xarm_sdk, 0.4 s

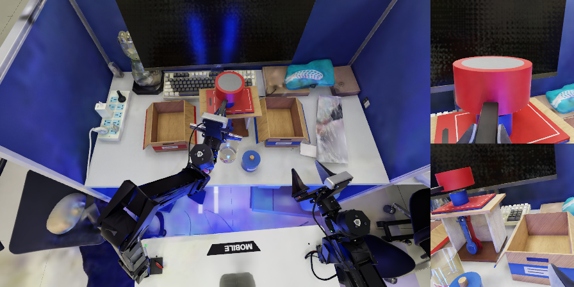R 241 -238 196, 95 29 5, 30 -93 -22, 89. L 437 8 243, 92 -35 15, -35 -94 -1, 16. Camera 36 48 833, 44 -2 -90, -7 -100 -2
right.set_servo_cartesian([240.8, -237.7, 195.6, -77.7, -76.9, -84.9])
right.set_gripper_position(850)
left.set_servo_cartesian([437.5, 8.3, 243.2, -4.9, -81.5, 164.1])
left.set_gripper_position(152)

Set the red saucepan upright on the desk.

left.set_servo_cartesian([437.2, 9.0, 249.9, -2.3, -80.0, 161.7])
left.set_gripper_position(0)
